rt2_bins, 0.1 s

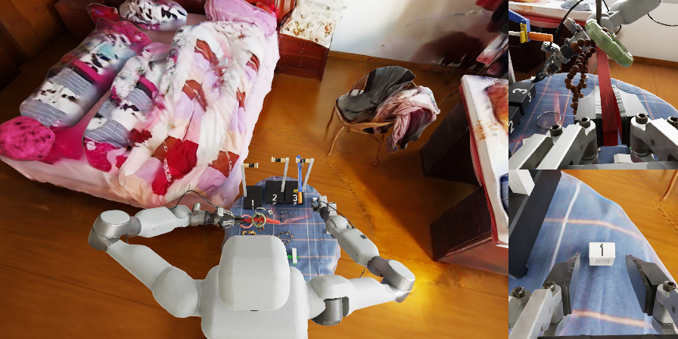R 583 -336 31, 73 12 -67, 16 -99 0, 43. L 364 57 256, 0 -98 -21, -99 -4 14, 10. Camera -100 -13 1442, 53 2 -84, 2 -100 -1

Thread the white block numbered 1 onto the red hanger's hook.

0 129 128 127 128 128 128 142 128 128 128 128 128 128 255
